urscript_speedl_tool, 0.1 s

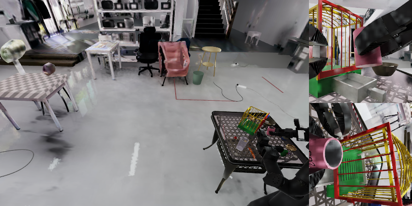R 1034 952 875, -69 45 56, 69 18 70, 50. L 944 955 884, 35 0 94, 0 100 0, 22. Camera 1055, 0 59 81, 100 0 0

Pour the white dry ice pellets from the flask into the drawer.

speedl(in_tool([-0.050, -0.024, 0.009, -0.14, -0.44, 0.53]), a=5) # right
rq_move(234) # right
speedl(in_tool([0.000, 0.000, 0.000, 0.00, 0.00, 0.00]), a=5) # left
rq_move(254) # left
